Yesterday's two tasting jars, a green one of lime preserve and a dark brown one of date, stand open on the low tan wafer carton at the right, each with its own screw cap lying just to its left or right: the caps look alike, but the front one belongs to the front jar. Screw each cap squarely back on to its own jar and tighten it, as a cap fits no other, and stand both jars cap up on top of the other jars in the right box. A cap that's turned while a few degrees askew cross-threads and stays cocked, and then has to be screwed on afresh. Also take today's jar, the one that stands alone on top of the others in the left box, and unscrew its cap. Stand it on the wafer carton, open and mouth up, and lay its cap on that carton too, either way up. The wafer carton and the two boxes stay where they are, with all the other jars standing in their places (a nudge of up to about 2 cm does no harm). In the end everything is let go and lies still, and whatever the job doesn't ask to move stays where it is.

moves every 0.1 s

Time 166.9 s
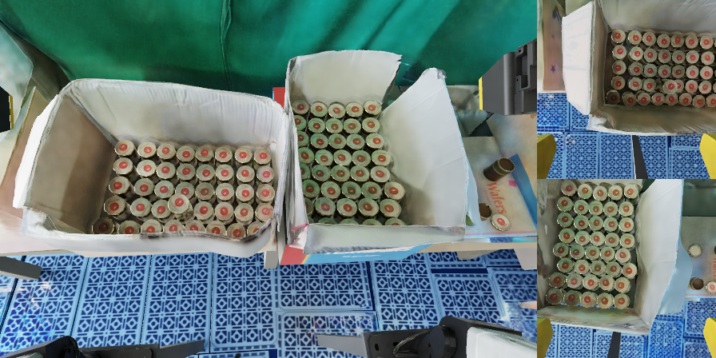C562 R580564311498587549600498507094 L419567302498589546600500504094

R512508502501500500495 L513503497504504499500
R525516505501499500495 L526506494507507497500
R533520507503498500500 L536506491511510496500
R520511505503496501500 L528500493510508496500
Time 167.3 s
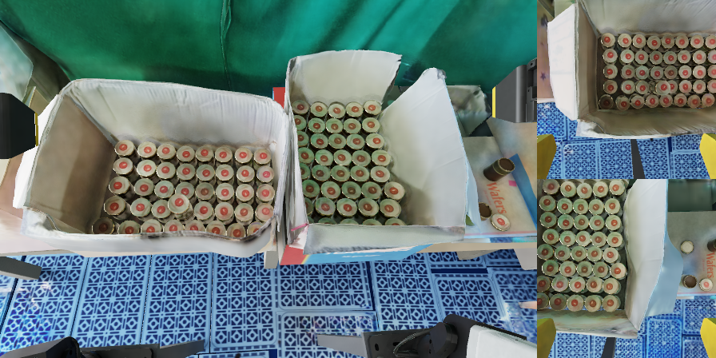C562 R589570312500588548600498503090 L425570300502586551600499498094

R517511505503494501494 L530500493509508494500
R521513508504494501494 L534504495510509494500
R529520509504494501500 L541506493511511493500
R518515507503494502500 L529502493508508494500
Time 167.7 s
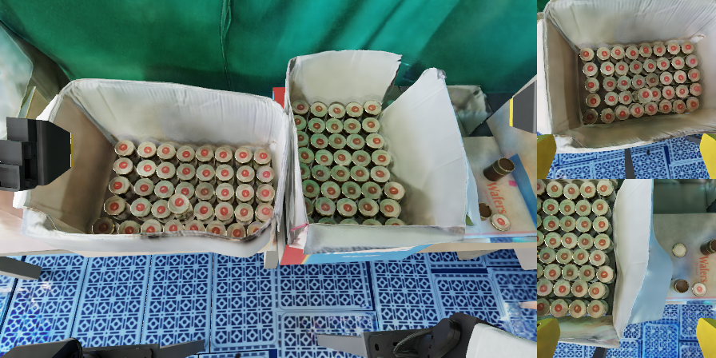C562 R598575313499587550600498504085 L435572298510580559599497487094

R518515507503494502494 L528502493508507494495
R522514509505494501494 L533504495509509494495
R530519510504495501500 L540506491510511493500
R518515507503494502500 L527502493507507494500
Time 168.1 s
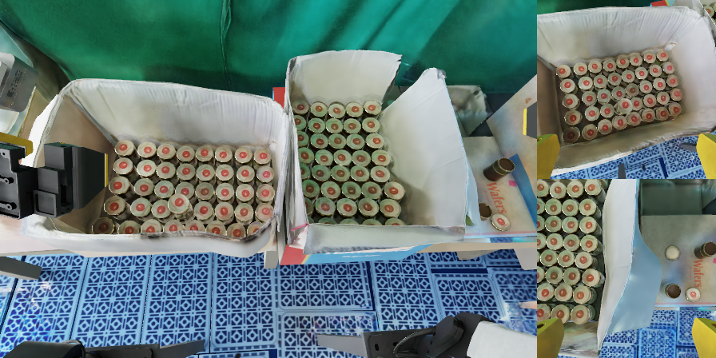C562 R607581315498586551600499505080 L446574296521573565597494475090

R518515507503494502494 L525503493507506495500
R523515509505494501494 L529503494510507495500
R531520510505495501500 L535508491510509495500
R519516507503495502500 L522504493506504496500
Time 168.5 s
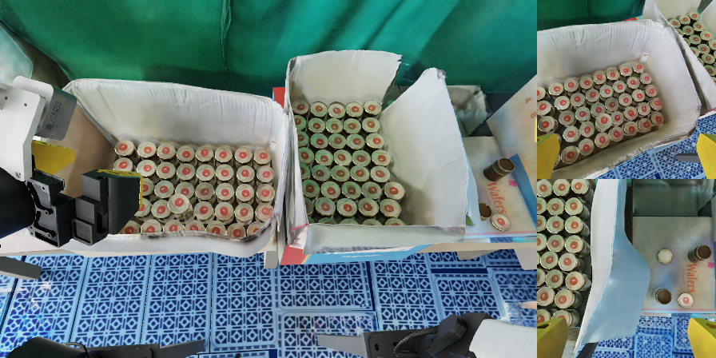C562 R617588317497585553600500507074 L457576293533564569593492463090

R518515507503495502494 L521504494506503496500
R522516509505495501494 L526504495509505496500
R530522509505496501500 L532507491511507495500
R519517506504496502500 L519504494507503497500
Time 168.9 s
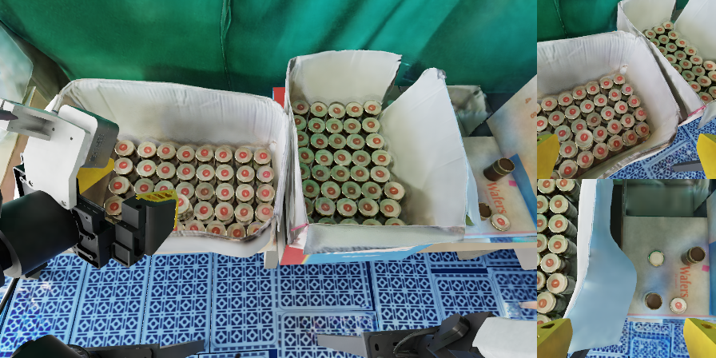C562 R625595319495584554600500508069 L468578291543556571588492453090

R517518506504496502500 L518505496507502497494
R521518508505496501500 L524504497509504495494
R527525507505496501500 L532507494510507495500
R518520505503496502500 L520505496507504497500
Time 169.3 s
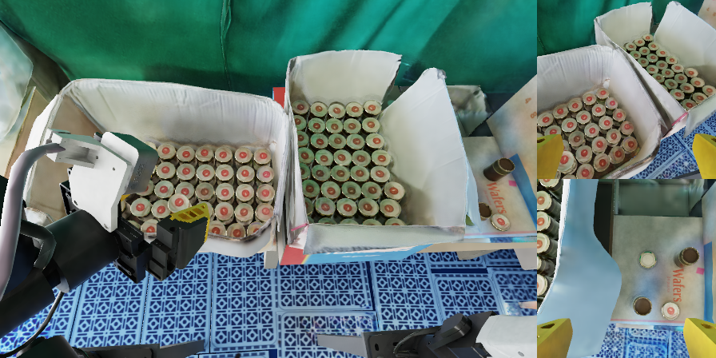C562 R634602320495583556600501509069 L477581289552547571583493444085

R516520504504496501493 L520506498507503497500
R519522506505496501493 L527506500510504495500
R524529505505497501500 L535510498511507495500
R515523503503497502500 L522512499506504499500
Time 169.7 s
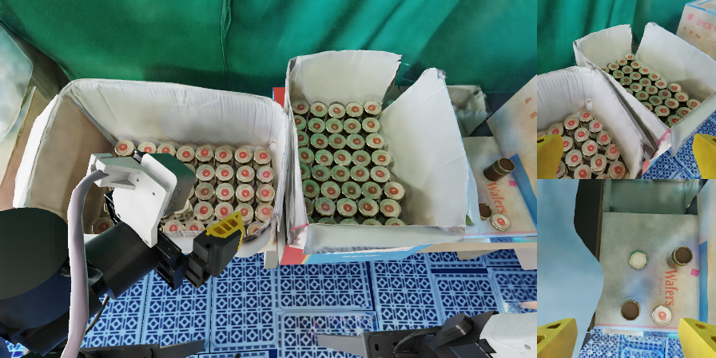C562 R641611321494582557599500510063 L488582288561535571577494437085

R513523502503496502500 L522515502505504500500
R515524503505496501500 L529511504508505497500
R520531503505497501500 L537515503510508498500
R513525501503497502500 L526517501506506501500
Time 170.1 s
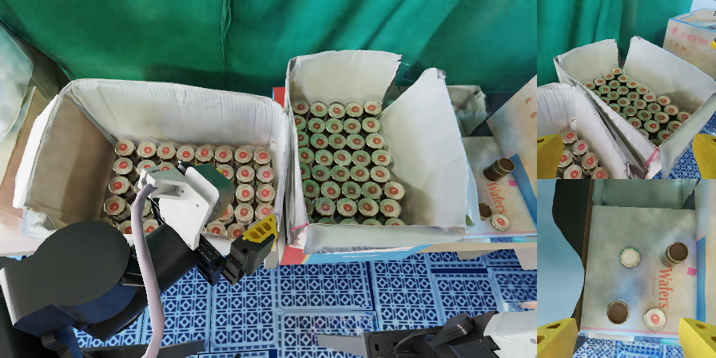C562 R647620320493581558599501511063 L498586290567526570573495432085

R510526501503497502500 L525517503506505502500
R512527502505497501500 L530514506508506499500
R515534500505497502500 L537515507510508497500
R509528498503497503500 L526520503506506501500
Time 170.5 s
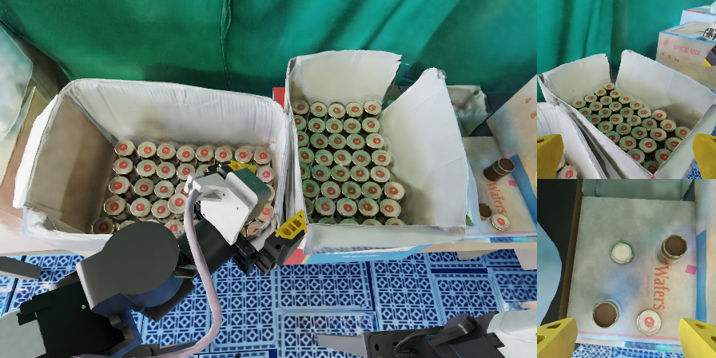C562 R652630320492580559599501512063 L508590293571517569570498429085

R509528499503497502500 L526523504504507503500
R512528501505497500500 L531512507507507498500
R514535499504498501500 L538516511508508497500
R509527498503498502500 L529512507506507499500
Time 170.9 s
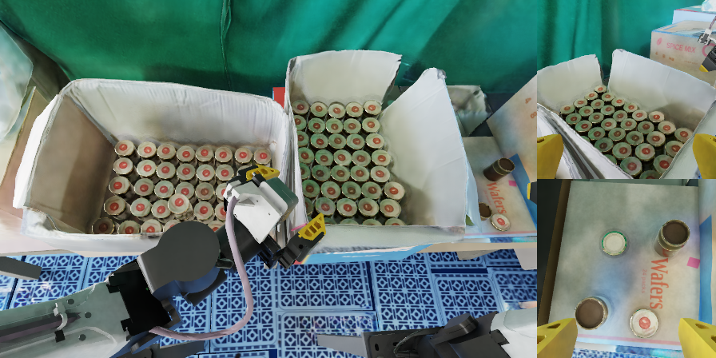C562 R655641319491580559599502513063 L517599296574513566566501425085

R509526498503498501500 L531507510506507498500
R513526500505498499500 L535499514508507495500
R514531498505498500500 L540503517508507495500
R511526498504498501500 L531505512506506497500
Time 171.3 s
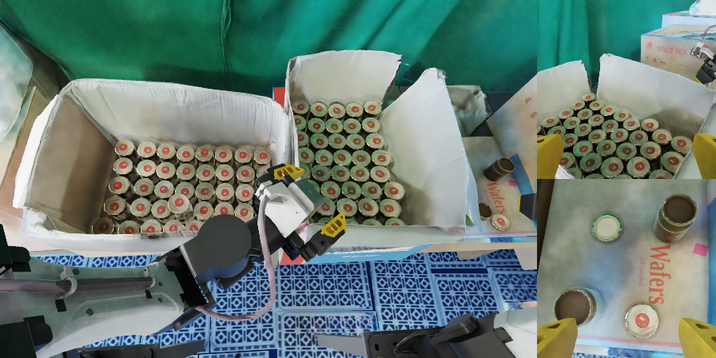C562 R658652316490580559599503513063 L527604300578507562562503421085

R511519500504498500500 L526501512506505496500
R514512504505498498500 L523497512507504496500
R515510504506498498500 L522499512506504496500
R513509503505498498500 L519499511506504497500
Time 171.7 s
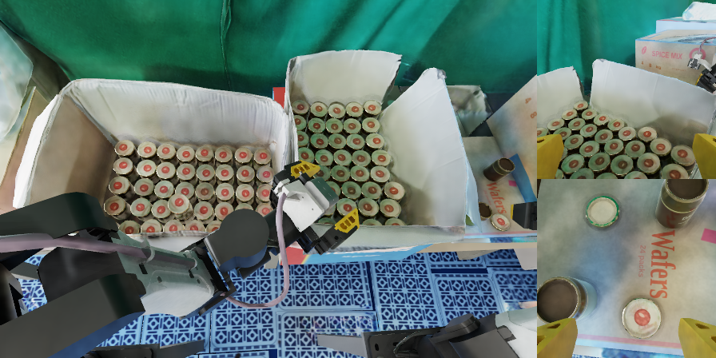C562 R659659315488580559599504513063 L533606303580503559559504420085

R512507503505498498500 L517498509505503497500
R511504505505498498500 L515496508505503497500
R511502505505499498500 L513495507505503497500
R511502505505499498500 L513495507504502497500
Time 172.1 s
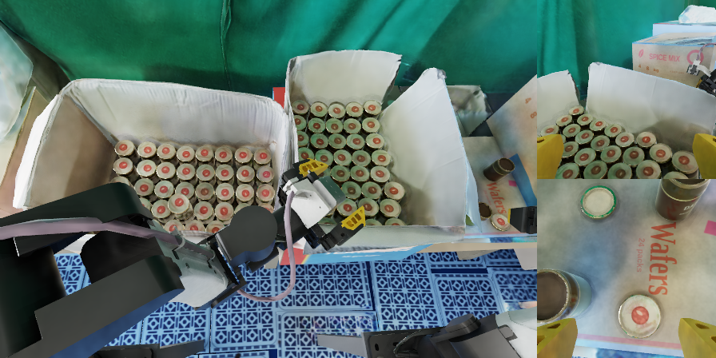C562 R660662314488580559599504514063 L536608304582500558558505419085

R511502505505499498500 L512495507504502497500
R511503505505499498500 L512495507504502497500
R510501505505499498500 L510494506504502498500
R509498505504499498500 L507494505504502498500
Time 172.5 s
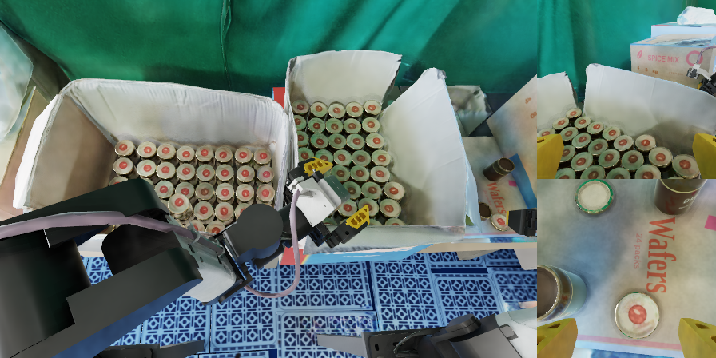C562 R661665314489580559599504514063 L539609305582499557557505418085

R509495506504499498500 L505492504504501498500
R509495506504499498500 L505493504503501498500
R509495506504499498500 L505493503503501498500
R508495506504499499500 L505492504503501498500
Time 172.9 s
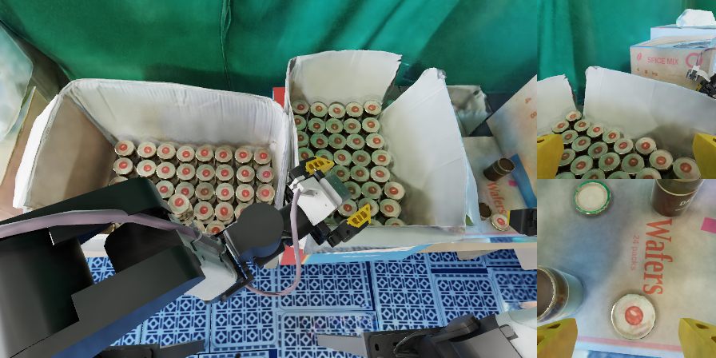C562 R662664314489579560599503514063 L539608306582497557557506418085

R506496505504499499500 L503494503
R503498503 L502497502
hold
hold
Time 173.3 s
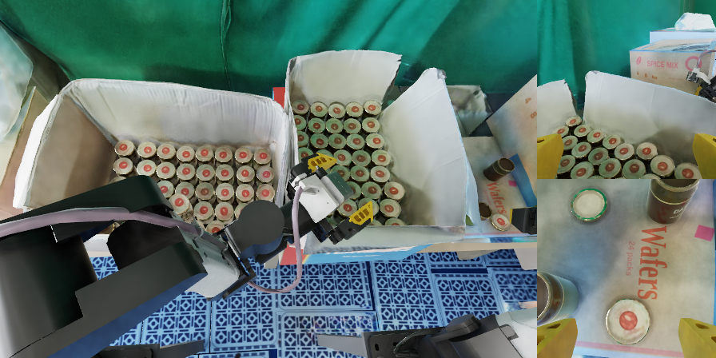C562 R663664315489577562599502515062 L540607306583496556556507418085

hold
hold
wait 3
R499515499
R499528499
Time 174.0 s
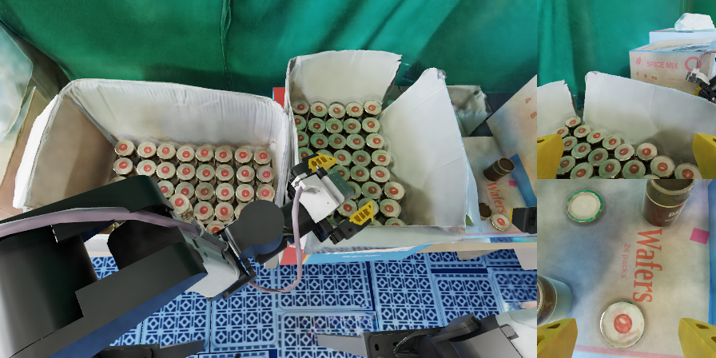C562 R664665316490577563599500515062 L540607306583495556556507418085

R496527498
R494527497
R498521500
R499521500
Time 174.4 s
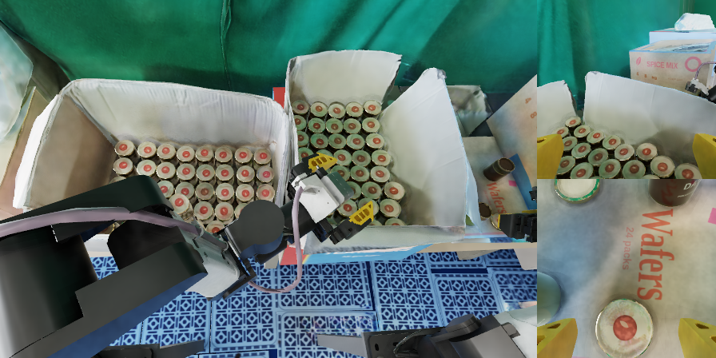C562 R663674315490577563599501515062 L540607306583495556556507418085

R497517499
R498514499
R500510500
R500510500
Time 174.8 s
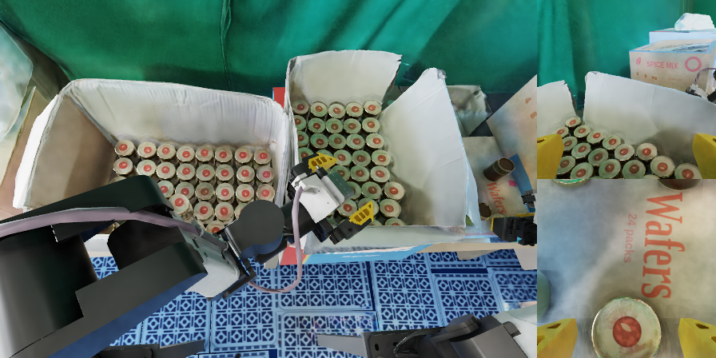C562 R663679315489577563599501515062 L540607306583495556556507418085

R499510500
R498510500
R498507500
R498506500
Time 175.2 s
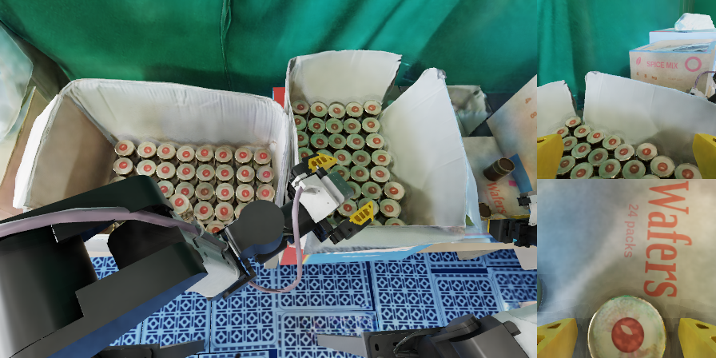C562 R663682315489577563599502515062 L540607306583495556556507418085

R499506500
R499505500
R498504500
R498503500
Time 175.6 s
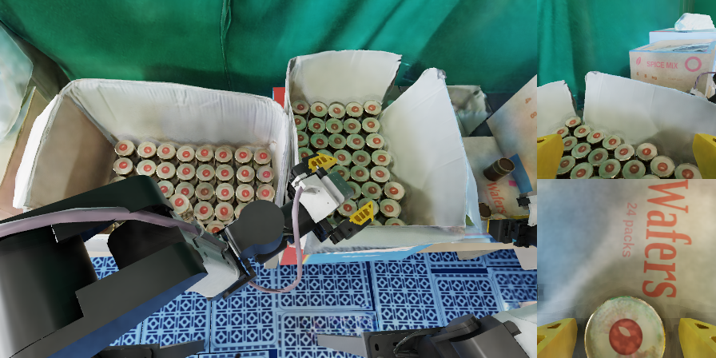C562 R663683315489577563599501515062 L540607306583495556556507418085

R498503500
R498503499
R498503499
R498503499
R498503499
R498503500
R498503500
R499503499
R499503499
R499503499
R499503499499500500495
R499503499499500500495
R498502498
R498502497
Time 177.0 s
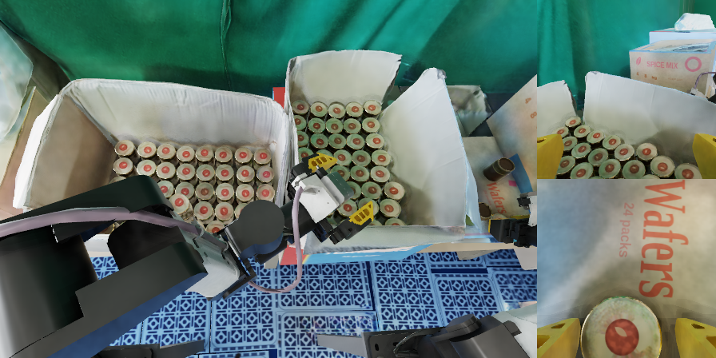C562 R663683315490577564599501515058 L540607306583495556556507418085

R498502498
R498502498
R498502498499500501495
R498502498499500501495
R497502498499500501490
R497502498499500501490
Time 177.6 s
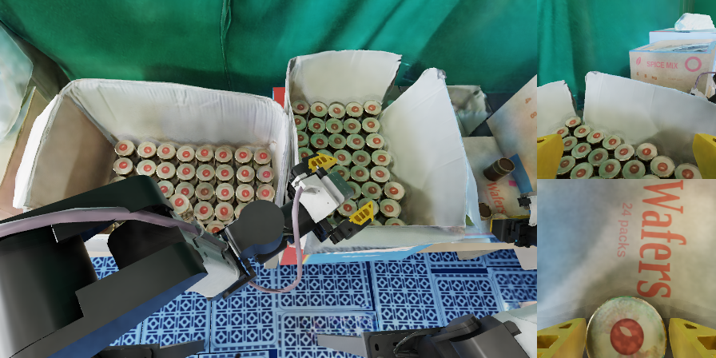C562 R664683315490577564599500515049 L540607306583495556556507418085

R497502498499500501490
R498502498499500501490
R498502498499500501495
R498502499499500500495
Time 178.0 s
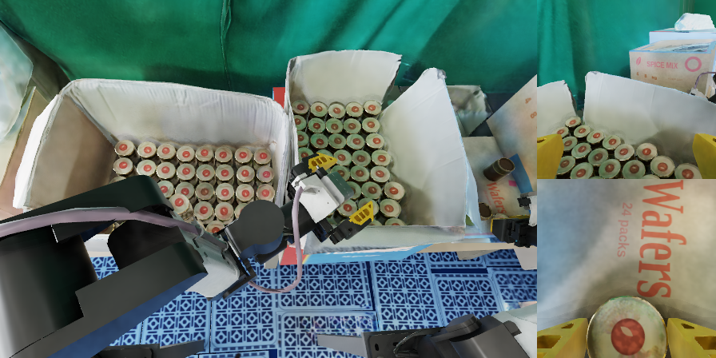C562 R664683315490577564599500515048 L540607306583495556556507418085

R498502499499500500495
R498502498499501501505
R499502498
R499502498
R499501499
R498501499
R498501499
R499501499
R498501499
R499501499
R498501499
hold
R499501499
R504491502
R508481506
R509471505
R510461505
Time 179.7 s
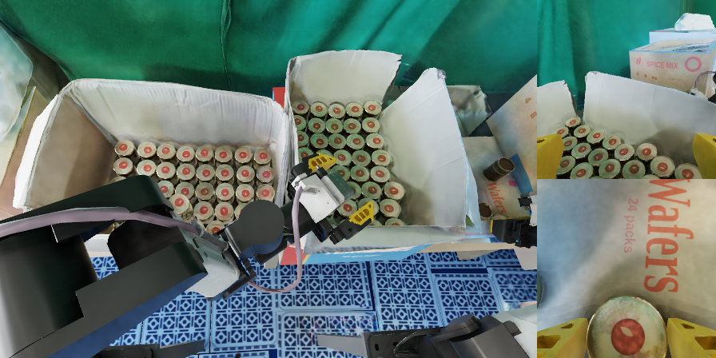C562 R662682314487579560599506514048 L540607306583495556556507418085

R512441504502500496500
R516421504505499493500
R524424511509498490500
R529437518511498488500
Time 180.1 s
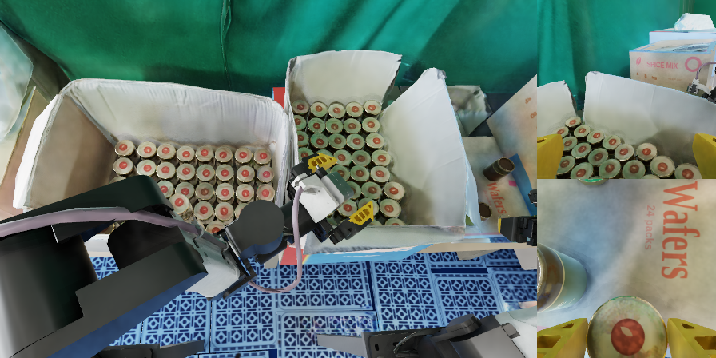C562 R660672311484581556599510513048 L540607306583495556556507418085

R522456514510498490500
R515465510509498492500
R506459504510490492500
R499451498510482492500
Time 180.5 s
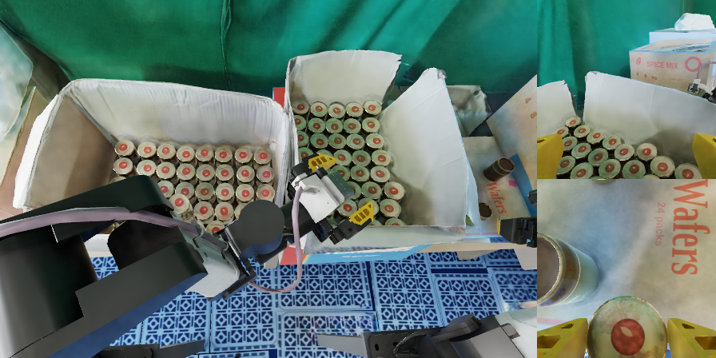C562 R656672309479582554598515516048 L540607306583495556556507418085

R500449498513475489500
R503453502516473487500
R512458510517478485500
R516461514518480485500
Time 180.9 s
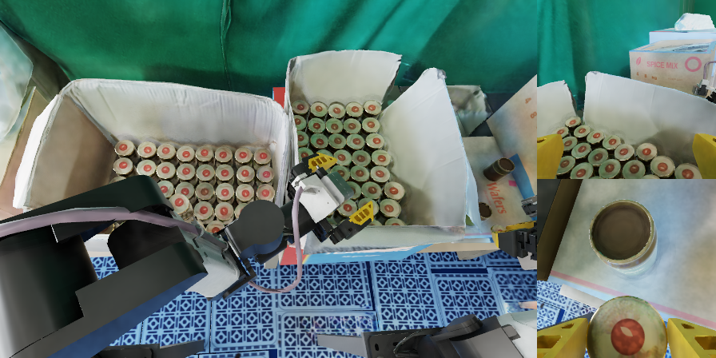C562 R648669303465580548591517536048 L540607306583495556556507418085

R516462515517482486500
R515464514516483488500
R516467514516486488500
R519470519515490488500
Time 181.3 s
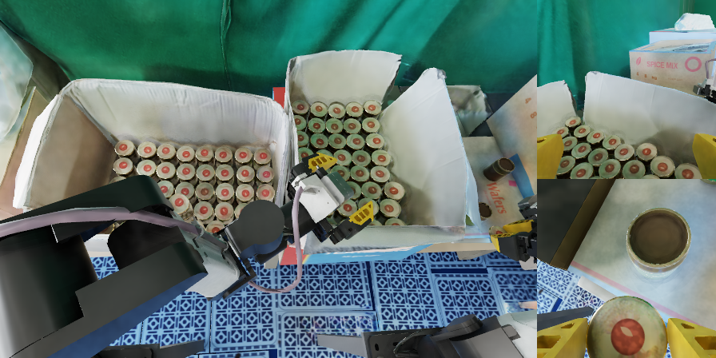C562 R645667302460579546585514551048 L540607306583495556556507418085

R519473521514494489500
R517474523513496491500
R516476524512498492500
R515477525512498492500
